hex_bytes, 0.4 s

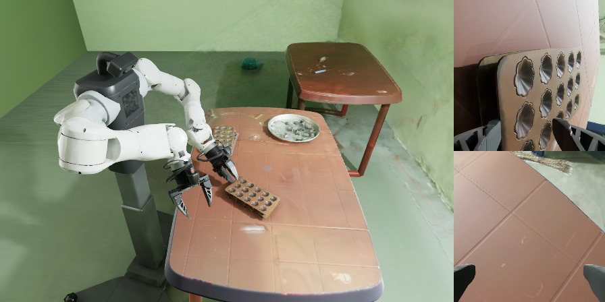R -97 759 687, 36 81 -47, -80 1 -60, 82. L 30 849 931, 64 52 -57, 39 -85 -35, 37. Camera 903, 0 60 80, 100 0 0

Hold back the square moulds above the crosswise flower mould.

8008008008008008000007F67D670278B8087F68A9
